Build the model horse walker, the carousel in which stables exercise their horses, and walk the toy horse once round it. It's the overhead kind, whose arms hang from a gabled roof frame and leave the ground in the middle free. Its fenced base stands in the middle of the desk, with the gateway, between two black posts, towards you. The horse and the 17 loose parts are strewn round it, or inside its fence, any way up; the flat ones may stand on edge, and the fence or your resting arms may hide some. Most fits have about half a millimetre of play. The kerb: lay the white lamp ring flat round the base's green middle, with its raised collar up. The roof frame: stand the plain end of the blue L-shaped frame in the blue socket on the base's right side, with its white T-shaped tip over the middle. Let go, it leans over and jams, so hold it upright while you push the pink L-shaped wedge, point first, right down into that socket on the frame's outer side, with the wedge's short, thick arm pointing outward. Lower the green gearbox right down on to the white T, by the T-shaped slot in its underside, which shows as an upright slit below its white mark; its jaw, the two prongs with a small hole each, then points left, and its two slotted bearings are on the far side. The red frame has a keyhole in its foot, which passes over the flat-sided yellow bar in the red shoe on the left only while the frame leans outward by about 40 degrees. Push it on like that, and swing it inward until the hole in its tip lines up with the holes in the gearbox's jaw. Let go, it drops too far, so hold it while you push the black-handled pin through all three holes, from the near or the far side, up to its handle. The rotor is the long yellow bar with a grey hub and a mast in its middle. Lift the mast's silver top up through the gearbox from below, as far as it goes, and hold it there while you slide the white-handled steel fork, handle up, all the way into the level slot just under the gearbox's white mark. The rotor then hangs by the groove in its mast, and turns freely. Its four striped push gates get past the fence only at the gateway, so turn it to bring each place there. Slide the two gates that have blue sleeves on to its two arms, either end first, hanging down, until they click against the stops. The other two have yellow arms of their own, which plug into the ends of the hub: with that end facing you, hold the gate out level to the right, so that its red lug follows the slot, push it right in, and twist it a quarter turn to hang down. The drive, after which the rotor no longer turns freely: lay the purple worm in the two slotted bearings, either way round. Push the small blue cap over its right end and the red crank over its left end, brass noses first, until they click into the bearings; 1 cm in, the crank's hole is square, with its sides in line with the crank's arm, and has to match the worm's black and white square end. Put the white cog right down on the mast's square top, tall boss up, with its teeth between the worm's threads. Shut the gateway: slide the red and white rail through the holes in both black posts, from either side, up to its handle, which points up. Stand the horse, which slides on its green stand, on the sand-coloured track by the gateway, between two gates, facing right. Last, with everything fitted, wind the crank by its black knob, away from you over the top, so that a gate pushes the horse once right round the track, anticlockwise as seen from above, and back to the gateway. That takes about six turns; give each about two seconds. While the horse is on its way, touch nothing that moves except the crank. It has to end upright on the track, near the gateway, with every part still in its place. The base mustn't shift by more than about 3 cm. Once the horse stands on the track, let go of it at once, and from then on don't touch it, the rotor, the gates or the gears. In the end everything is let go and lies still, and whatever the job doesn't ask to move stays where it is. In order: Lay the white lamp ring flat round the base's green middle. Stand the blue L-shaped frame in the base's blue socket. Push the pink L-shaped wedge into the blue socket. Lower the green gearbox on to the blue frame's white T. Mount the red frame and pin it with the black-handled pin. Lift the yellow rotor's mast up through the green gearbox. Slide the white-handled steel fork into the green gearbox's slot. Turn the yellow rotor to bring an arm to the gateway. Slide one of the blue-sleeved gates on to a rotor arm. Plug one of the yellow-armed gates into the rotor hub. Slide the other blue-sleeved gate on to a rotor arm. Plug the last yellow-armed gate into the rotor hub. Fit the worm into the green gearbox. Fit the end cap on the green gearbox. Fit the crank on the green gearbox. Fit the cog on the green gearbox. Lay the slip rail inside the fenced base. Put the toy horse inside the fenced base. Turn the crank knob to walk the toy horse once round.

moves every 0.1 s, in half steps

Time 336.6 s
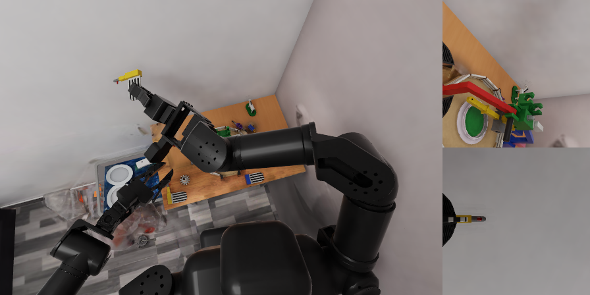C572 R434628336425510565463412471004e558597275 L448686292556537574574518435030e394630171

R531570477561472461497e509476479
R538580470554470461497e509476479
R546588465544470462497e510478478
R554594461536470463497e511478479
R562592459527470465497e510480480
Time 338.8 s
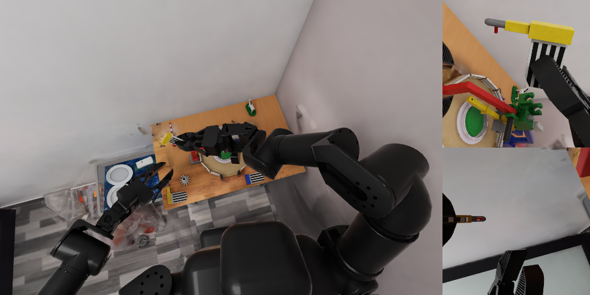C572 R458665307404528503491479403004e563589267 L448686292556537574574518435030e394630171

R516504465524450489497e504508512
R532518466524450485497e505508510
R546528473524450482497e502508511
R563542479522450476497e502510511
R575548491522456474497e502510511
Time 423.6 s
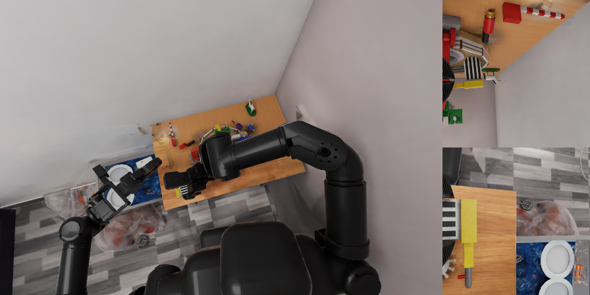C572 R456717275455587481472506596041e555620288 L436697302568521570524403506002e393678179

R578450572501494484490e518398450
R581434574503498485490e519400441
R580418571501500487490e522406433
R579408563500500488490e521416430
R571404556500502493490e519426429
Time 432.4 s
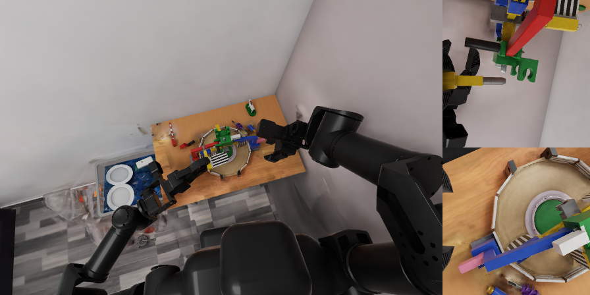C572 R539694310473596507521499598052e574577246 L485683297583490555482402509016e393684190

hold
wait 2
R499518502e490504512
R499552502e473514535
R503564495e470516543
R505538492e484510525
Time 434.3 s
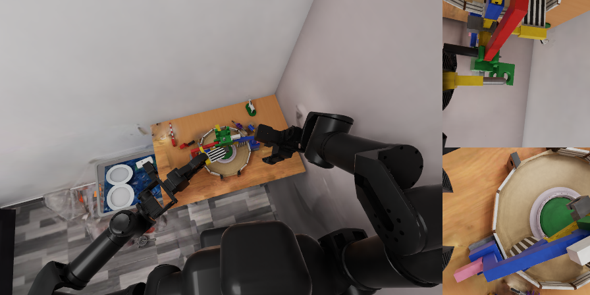C572 R539703310473596508521498598052e569579251 L483684301574507566500401511016e386664194

L554494483499500513490e482430553
L564494475500504512490e489442562
L571492467497506508490e494456565
L569490466498506503490e498468565
L563490465500508500490e504480557
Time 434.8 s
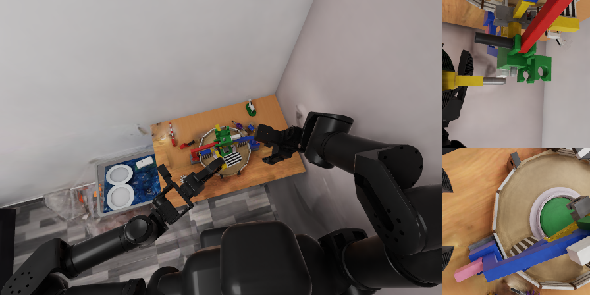C572 R539703310473596508521498598052e569579251 L498681296575513565508401511016e383652208

L548492469498508499490e503490543
L529494481e503494525
L513498491e501498513
L505500496
hold
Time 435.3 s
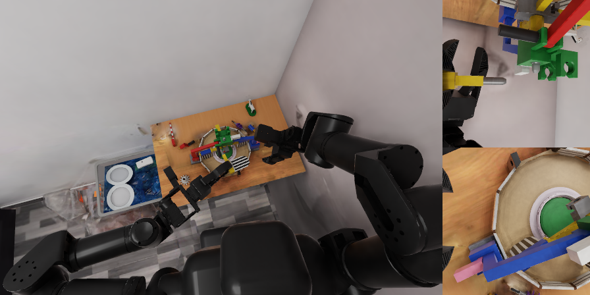C572 R539703310473596508521498598052e569579251 L503680293577514563508401511016e384650214

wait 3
L503512502e501500513
L506540509500502496490e507500538
L510572514503504492490e513504568
L516602505502506494490e521514585
L524606489502508494490e529526588
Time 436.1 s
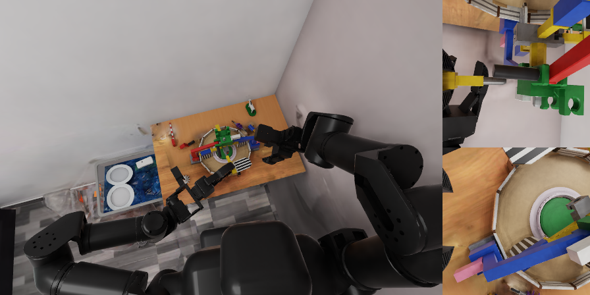C572 R539703310473596508521498598052e569579251 L507694294580506560503400507016e387652227

L525592476502510494490e529530573
L520564477500508496490e522524547
L507532490e510512518
L501508498
hold
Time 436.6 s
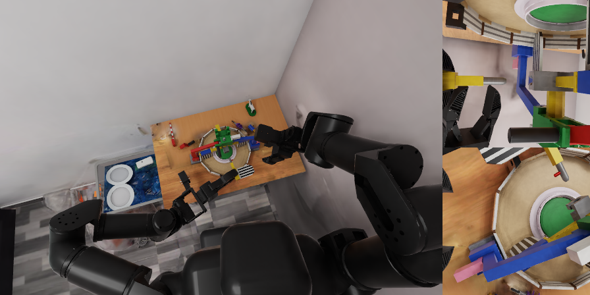C572 R539703310473596508521498598052e569579251 L510704291582504557500400507016e391656236

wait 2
L496502507e500498500
L493502519e500496500
L490500522e500494500
L494498513e500496500
L497498505
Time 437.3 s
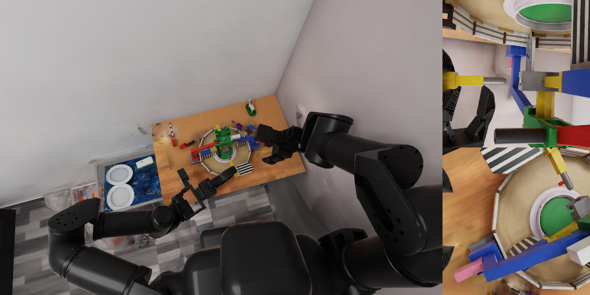C572 R539703310473596508521498598052e569579251 L509704293582504557500400507016e391655236

hold
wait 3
L498500503
L498502506
L497502508
L498502506501502498490
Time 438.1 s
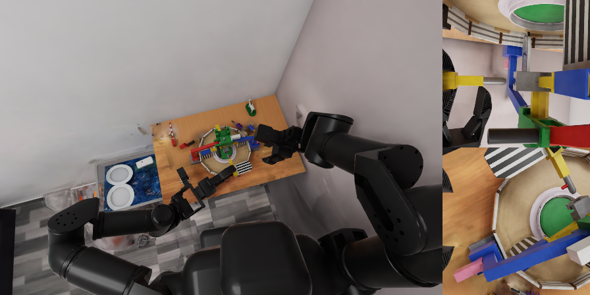C572 R539703310473596508521498598052e569579251 L508704295582504557500400507016e391655236

L500502504
L500502504
L500500504
L500500504501500498490
L498502506
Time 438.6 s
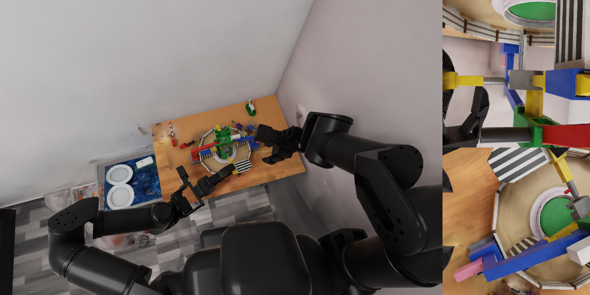C572 R539703310473596508521498598052e569579251 L507704296582502557499400506016e391655237

L500504504
L500502504
L501502503501502498490
L501500506
L501502506
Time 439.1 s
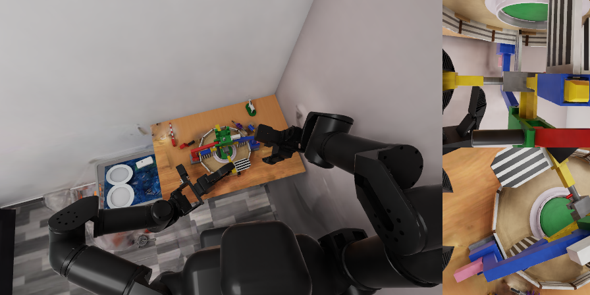C572 R539703310473596508521498598052e569579251 L507705298583501556498400505016e391655237

L500502504
L500502504
L498500506
L501500506
L501500506
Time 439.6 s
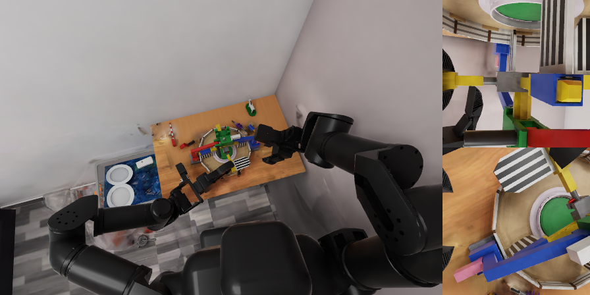C572 R539703310473596508521498598052e569579251 L507705299583501556498400505016e391654238

L500500504
L498500506
L498500506
L498500506
L500500504
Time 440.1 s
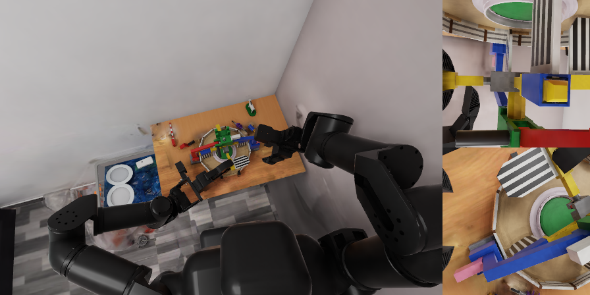C572 R539703310473596508521498598052e569579251 L506705301583501556498400505016e391654238

L501500506
L501502506
L500502504
L500500504
L498500506
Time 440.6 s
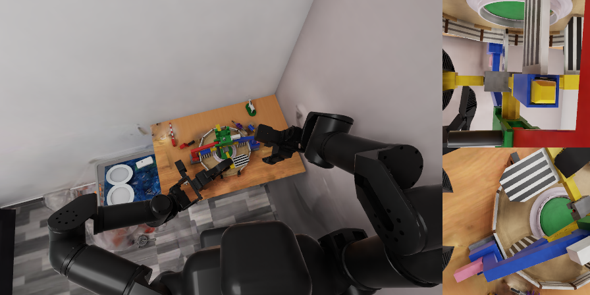C572 R539703310473596508521498598052e569579251 L506705302583501556498400505016e392654238

L498500506
hold
hold
hold
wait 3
L500502500496500514490
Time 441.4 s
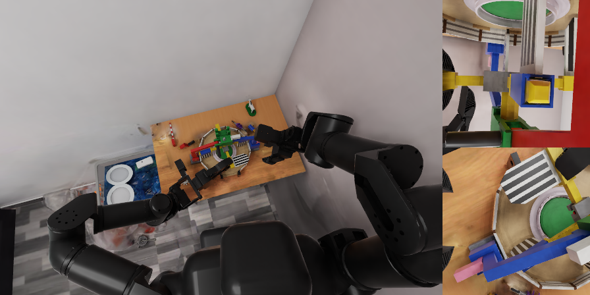C572 R539703310473596508521498598052e569579251 L506705303583503556500400506016e392653238

L500502500491502525490
L498500499489502528490
L498500499490502530490
L498500499490502530490
L498500499489500528490
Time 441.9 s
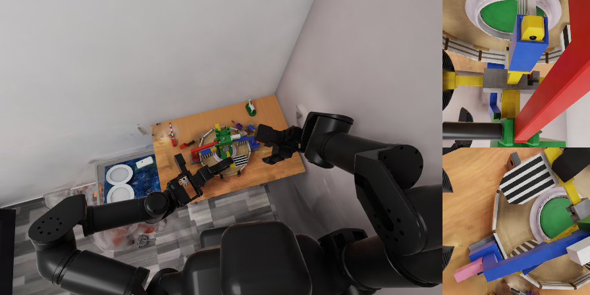C572 R539703310473596508521498598052e569579251 L506706303579530553526405515016e391644236

L498500499492500528490e499482494
L499500497492502528490e500486500
L499500497489502528490
L499500497490502530490
L498502499490502530490
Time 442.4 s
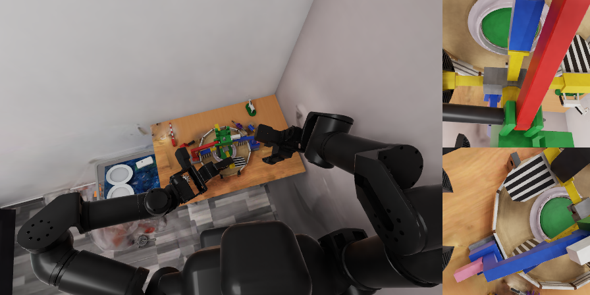C572 R539703310473596508521498598052e569579251 L505706303569555548551417523016e393638239

L501502498490502530490e513488520
L500500500490502530490e514496523
L501500498490502527490
L500502500489502528490
L500502500490502530490
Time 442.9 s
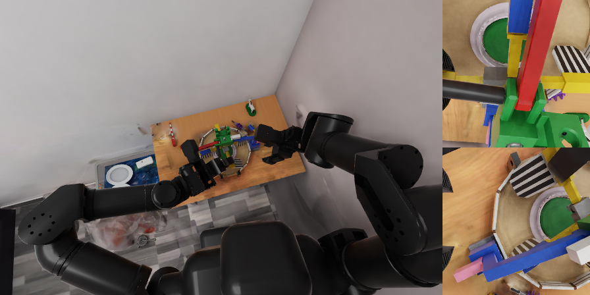C572 R539703310473596508521498598052e569579251 L505707302554574541569434528016e398632245

L498502499490502530490e527500536
L498502499490502530490e527512536
L503502499490502527490
L503502499489502528490
L500502500489502528490e537518543
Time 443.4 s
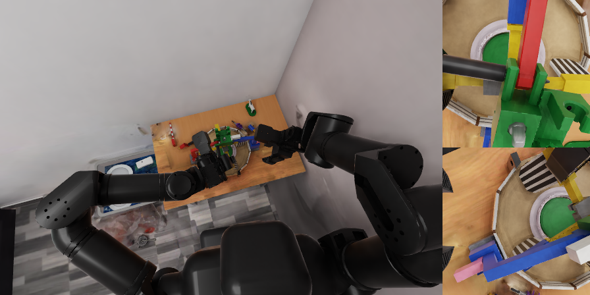C572 R539703310473596508521498598052e569579251 L504707302529590532586461532016e407632256

L502502501490502527490
L502502501490502527490
L500502500490502530490e548514540
L500502500490502530490
L503502499489502528490
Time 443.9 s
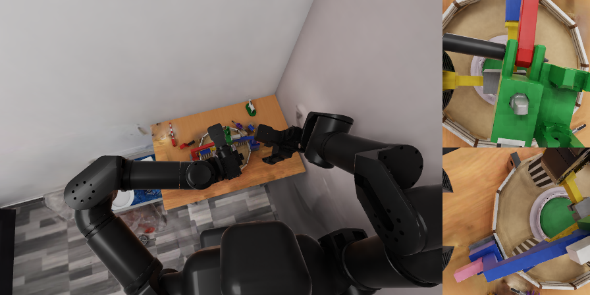C572 R539703310473596508521498598052e569579251 L504708302504597523594489533016e419633266

L500502500491502525490e545512529
L500502500493502519490
L500502500496500509490
hold
hold
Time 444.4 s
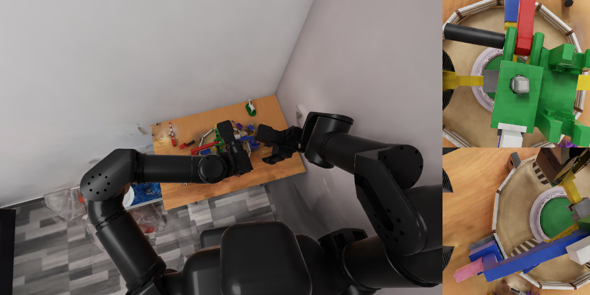C572 R539703310473596508521498598052e569579251 L504708302493598519595500533016e426634270

hold
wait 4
L500502500499500502520
L500502500499500502520
L500500500500500500517
L501500498500502500507
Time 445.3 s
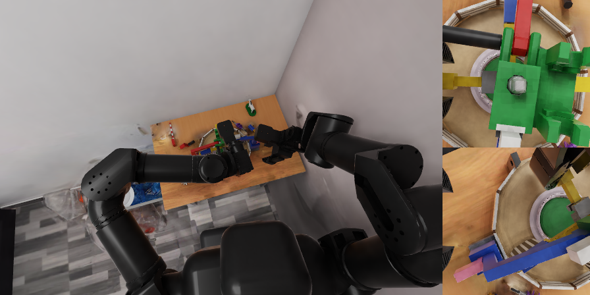C572 R539703310473596508521498598052e569579251 L504708302492598519595501533034e426634270

hold
hold
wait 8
L494500498500508500500
L488500497500518500500
L482500498500524500500
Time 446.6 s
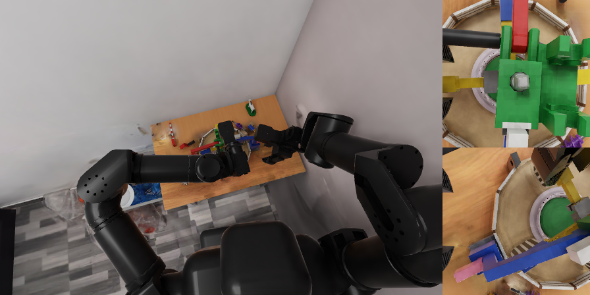C572 R539703310473596508521498598052e569579251 L503708301494598520597501523034e423634269

L481500497500526500500
L477500499500526500500
L476500501500528500500
L476500504498528499500
L478500505498526499500
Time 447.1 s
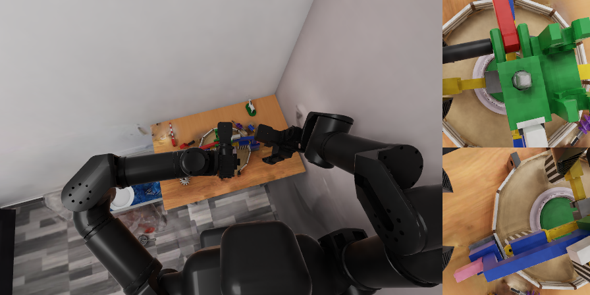C572 R539703310473596508521498598052e569579251 L498708300500598520600501495034e416634264

L477502506501526498500
L478502505501526498500
L477500506500526500500e489484488
L480500509500524500500e495482490
L482498510502514501500
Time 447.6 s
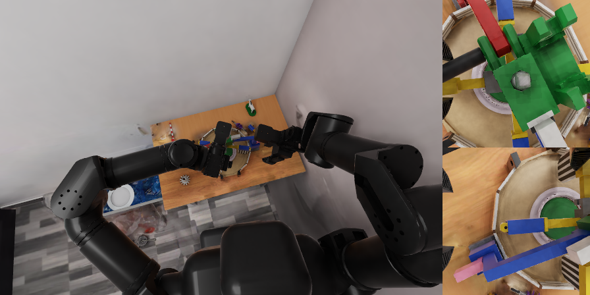C572 R539703310473596508521498598052e569579251 L493708301506598520596500471034e413632261

L484500506500512500500
L487500506500516500500
L486500510500516500500
L491500506500510500500
L491500506500508500500
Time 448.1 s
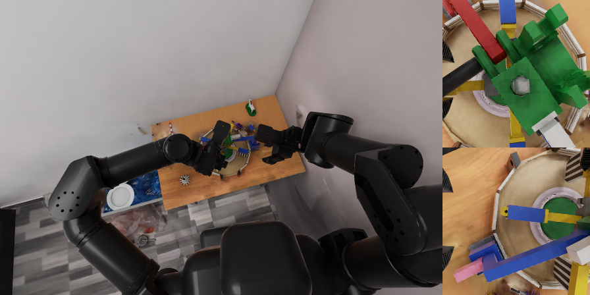C572 R539703310473596508521498598052e569579251 L490708302508598519591500459034e412632260

L492500505500512500500
L490500508500512500500
L491500506500510500500
L494500506500506500500
L494500506498506499500
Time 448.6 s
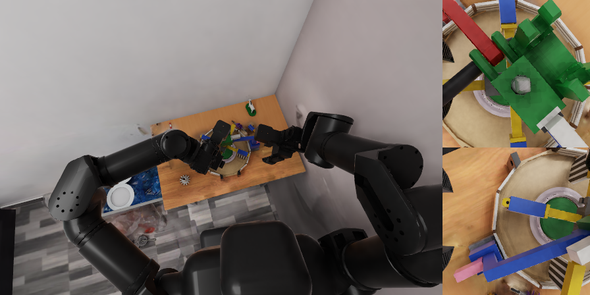C572 R539703310473596508521498598052e569579251 L489708303510598518586500450034e412632261

L494500506498508499500e501490498
L494500506501508498500e501490498
L493500507502510501500
L492502505500510500500
L496500507500508500500
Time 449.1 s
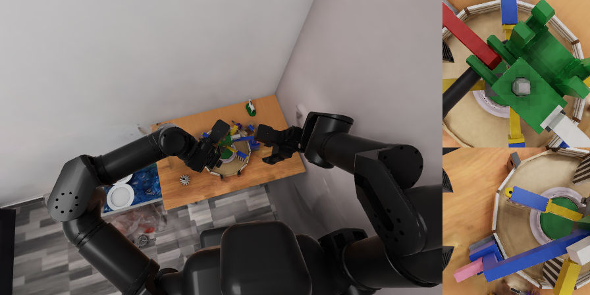C572 R539703310473596508521498598052e569579251 L487708304512598517581500442034e412631260

L495500504500508500500
L496500507500508500500
L497500505498510499500
L497500505500510500500
L498500503
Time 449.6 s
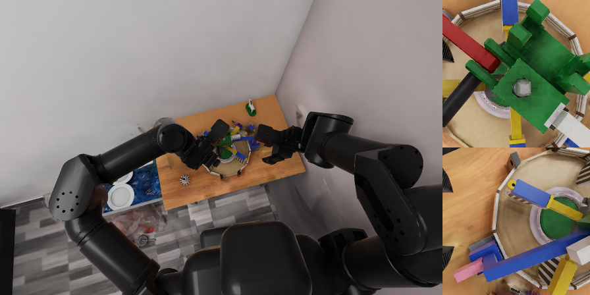C572 R539703310473596508521498598052e569579251 L486708305513598516576500435034e412632261

hold
hold
hold
L498480499
L493460496
L471440500502506501488
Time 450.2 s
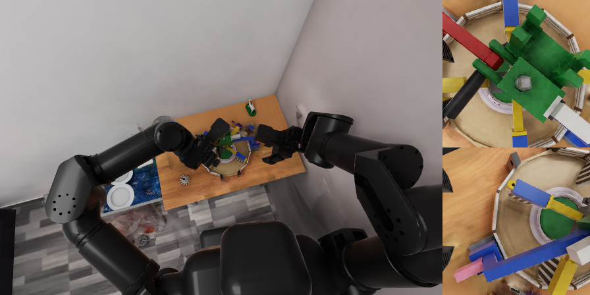C572 R539703310473596508521498598052e569579251 L484703304513598515575500434033e412630260

L449430505502510501488
L456450512504510500491
L470476517504510500500
L476490511502512501500e499494497
L476488511502512501500e500492496
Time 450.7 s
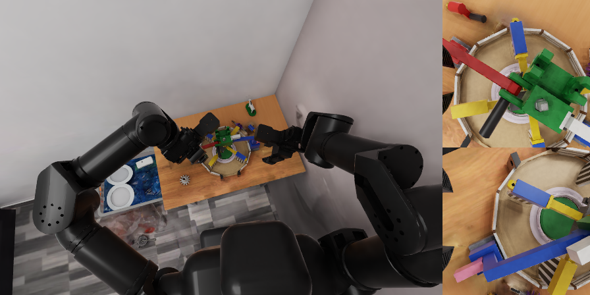C572 R539703310473596508521498598052e569579251 L475694306514598515567502426023e410627257

L474484511502512504500
L479488510502510501500
L484492514502512501500
L482492517502516501500e498470484
L479488518504518505500
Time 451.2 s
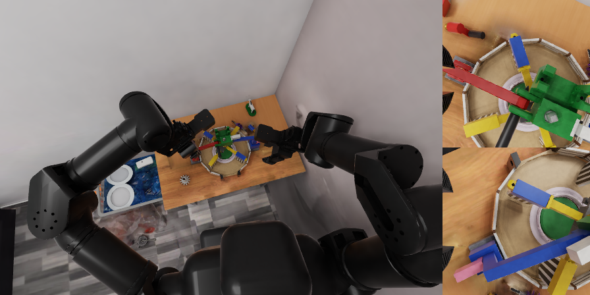C572 R539703310473596508521498598052e569579251 L470692310513598515557505418023e409625256

L479490515504518505500
L483494515502520504500
L485496516502522504500
L487500516502524504500e491464473
L489500510502514504500e497456475
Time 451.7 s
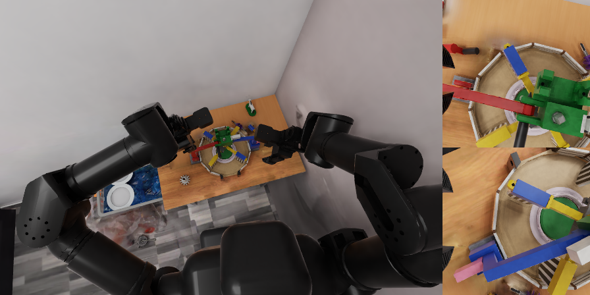C572 R539703310473596508521498598052e569579251 L466691315513598515541509409023e408622253

L483500515504514505500
L492500523502522504500
L490504522502522504500
L496506524502522504500
L501508524502522504500e509486501
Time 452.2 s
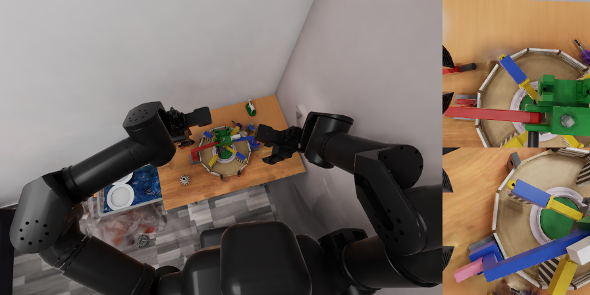C572 R539703310473596508521498598052e569579251 L465691321513598516522512403023e408618250

L502508527503522507500
L497504515502512504500
L503508514501512503500
L509508520501518503500
L511512524502520504500
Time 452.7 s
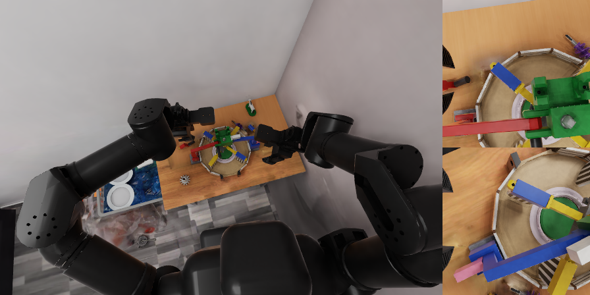C572 R539703310473596508521498598052e569579251 L466692327512598516505515401023e411617252

L507512519502516504500
L511514516501514503500
L514514519502514501500
L516514520501516503500
L516514520501516503500
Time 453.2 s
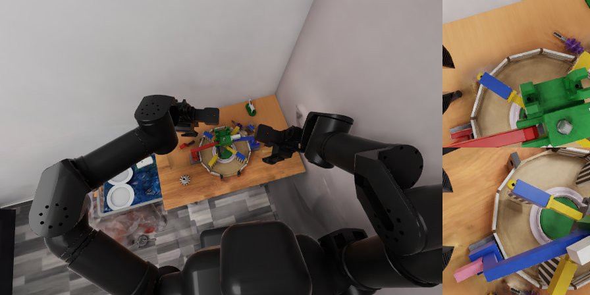C572 R539703310473596508521498598052e569579251 L469695332512598516491517402023e413618255

L512512515501512503500
L510512514501510503500
L516512515502512501500
L520516517502514501500
L518516516501514503500
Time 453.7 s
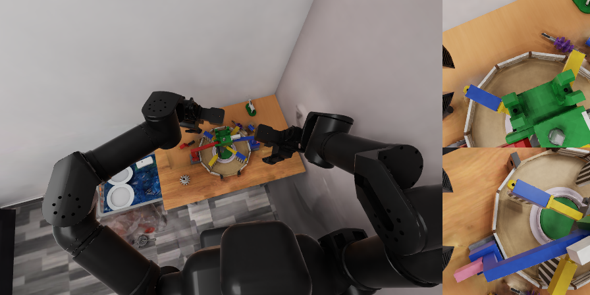C572 R539703310473596508521498598052e569579251 L473697336512598516479519404023e417619259

L518516516501512503500
L513512513501508503500
L514512511499508502500
L517512514499510502500
L521516516502512501500
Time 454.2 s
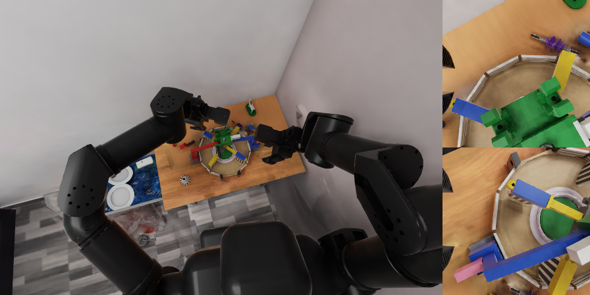C572 R539703310473596508521498598052e569579251 L477700340512598516471518406023e421621263

L521516516502512501500
L521516516501510503500
L519514515501510503500
L515512510502510501500
L515512510502508501500
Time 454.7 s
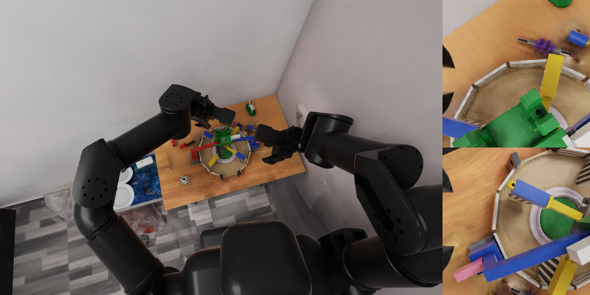C572 R539703310473596508521498598052e569579251 L482703344512598516461520410023e425624267

L520514513501508503500
L524516515499510502500
L522516514500510500500
L520516513502508501500
L523514512502510501500
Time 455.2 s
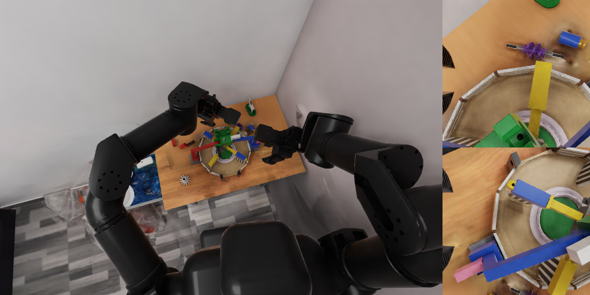C572 R539703310473596508521498598052e569579251 L488707347511598516453520414023e431626270

L525514514502510501500
L517510511502506501500
L520510510500506500500
L523512512500506500500
L524514511501508503500
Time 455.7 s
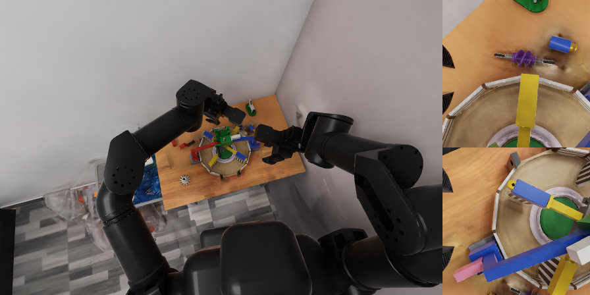C572 R539703310473596508521498598052e569579251 L492709350512598516448520417023e435629273

L522514510501508503500
L520512510500506500500
L516512508500506500500
L516510508
L517510506500504500500
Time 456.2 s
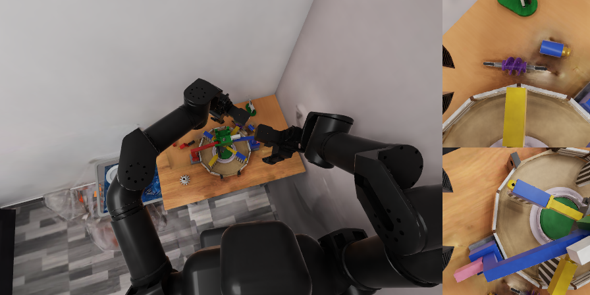C572 R539703310473596508521498598052e569579251 L498712353511598516443520420023e441632275

L516508505500504500500e507522507
L509506504e503522507
L512506503500502500500
L509506504
L512506503500504500500
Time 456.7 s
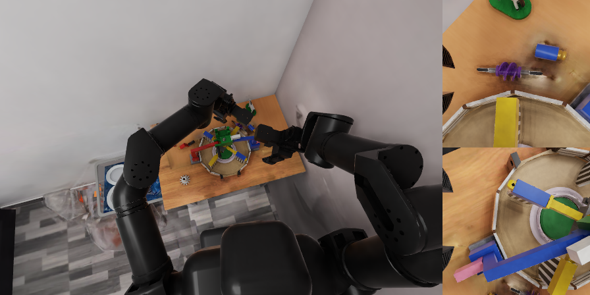C572 R539703310473596508521498598052e569579251 L500714354511598516441520422023e443635277

L509506504
L508504503
L509504501e501518503
L509504501500502500500e501520503
L509506501
